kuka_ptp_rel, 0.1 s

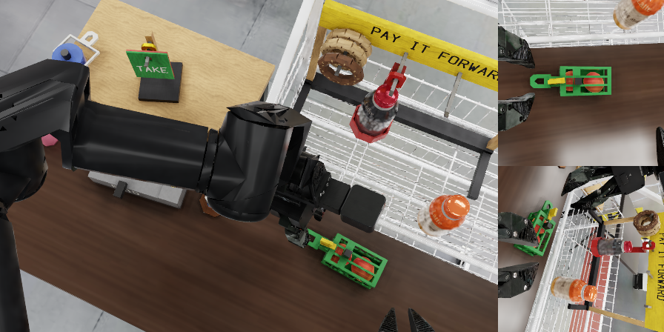R joints 5 -71 57 -147 -47 6 -53, 302 -115 140, 81 30 -50, 35 -94 0, 24. L joints 95 140 79 -114 42 57 -36, 383 57 87, -4 -29 -96, -99 12 1, 36. Camera 190 89 985, 27 12 -96, 40 -92 0

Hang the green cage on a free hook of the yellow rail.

R: GRIP(25.9)
L: PTP_REL {A1 1.17, A2 0.07, A3 -0.43, A4 0.76, A5 -0.98, A6 -1.76, A7 0.94}
L: GRIP(42.5)
